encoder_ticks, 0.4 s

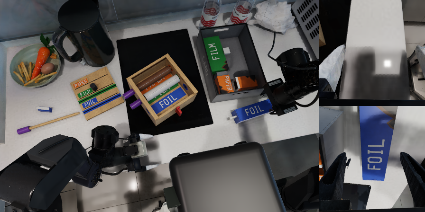R joints -9 95 -58 36 1 76, 275 -366 91, 2 0 -100, -100 -9 -2, 61. L joints -31 117 -24 -51 -43 50, 224 48 40, -3 -85 -53, -100 4 0, 85. Camera 162 40 743, 29 -7 -96, -24 -97 0
1940,3127,1385,2460,2065,2915,61,1699,3376,1774,1466,1563,2619,85

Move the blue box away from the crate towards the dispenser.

1947,3144,1389,2451,2061,2939,60,1699,3376,1774,1466,1563,2619,86
